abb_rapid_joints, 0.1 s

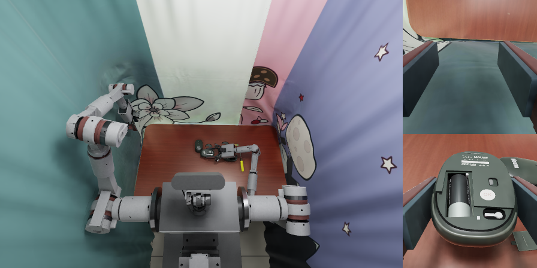R joints 107 -98 -76 -77 55 99 -95, 413 -45 46, 6 91 -41, 100 -4 5, 57. L joints -75 104 -95 108 -14 55 88, 463 363 361, 2 1 -100, -100 -1 -2, 49. Camera -102 -19 1346, 46 1 -89, 0 -100 -1
T_ROB_R: MoveAbsJ [106.6,-97.6,-75.7,-77.0,54.8,98.5,-95.0], vmax, fine, tool0;
T_ROB_R: g_MoveTo 57.2;
T_ROB_L: MoveAbsJ [-75.3,103.5,-95.3,108.3,-13.7,54.9,88.2], vmax, fine, tool0;
T_ROB_L: g_MoveTo 49.3;

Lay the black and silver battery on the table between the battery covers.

T_ROB_R: MoveAbsJ [99.3,-100.2,-75.4,-85.1,55.0,92.2,-97.5], vmax, fine, tool0;
T_ROB_R: g_MoveTo 16.7;
T_ROB_L: MoveAbsJ [-75.2,104.7,-96.6,108.9,-14.7,53.8,87.4], vmax, fine, tool0;
T_ROB_L: g_MoveTo 49.7;
